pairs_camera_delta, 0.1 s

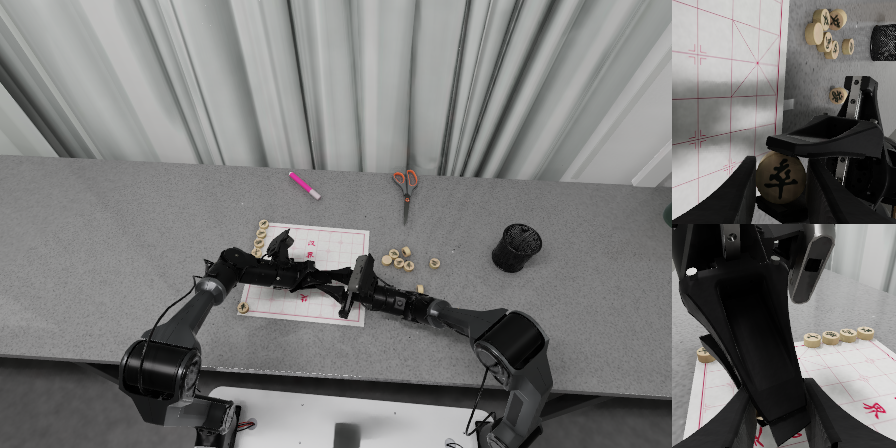R -30 130 906, -94 -19 27, 31 -79 54, 25. L -39 130 905, 79 23 57, 61 -41 -68, 26. Camera 905, 0 -57 -82

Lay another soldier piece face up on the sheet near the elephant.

R: position x=+0 y=+0 z=+0 rotation rx=+0.0 ry=+0.0 rz=+0.0 grip=-7 | L: rotation rx=+0.0 ry=+0.0 rz=-0.1 grip=-9
